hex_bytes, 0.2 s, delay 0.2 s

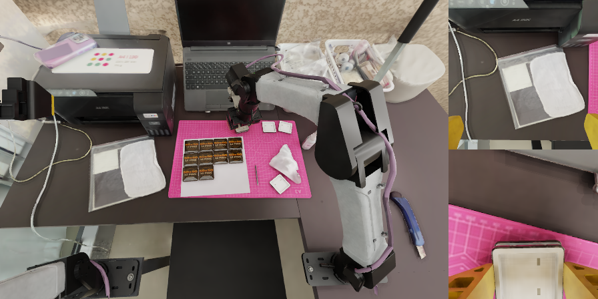R 69 539 403, -6 97 23, 95 -1 30, 48. L -365 250 217, -3 88 47, 100 1 5, 94. Camera 562, 1 88 48, 100 -2 0

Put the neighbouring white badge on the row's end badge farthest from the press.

8078098048008008007E8800800800800800800000
